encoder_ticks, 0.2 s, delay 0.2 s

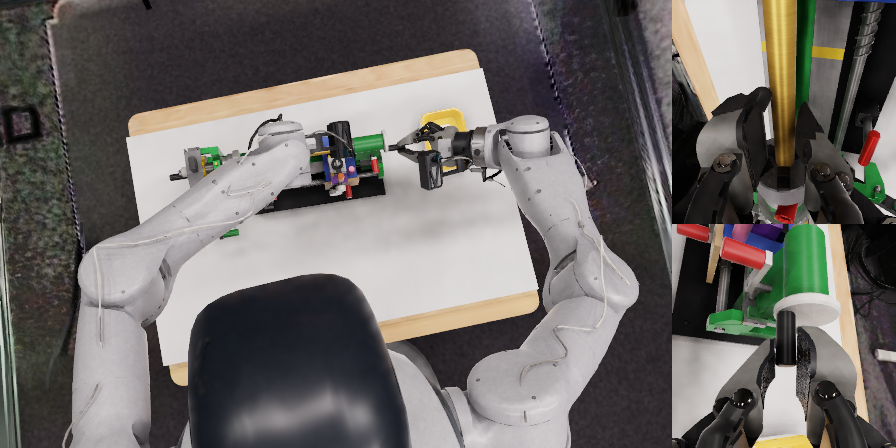R joints -49 -44 40 -52 -115 -33 -58, 461 -248 120, 29 85 -43, 86 -4 50, 13. L joints 15 -90 3 -57 45 -25 -61, 485 -29 122, 26 -3 -97, -97 4 -26, 14. Camera 155 -49 1361, 14 -3 -99, -20 -98 0
1491,1550,2502,1458,735,1676,1393,13,2219,1021,2087,1403,2557,1759,1352,14

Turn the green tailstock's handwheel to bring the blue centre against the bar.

1503,1530,2491,1496,721,1685,1377,8,2219,1021,2087,1403,2557,1759,1352,0
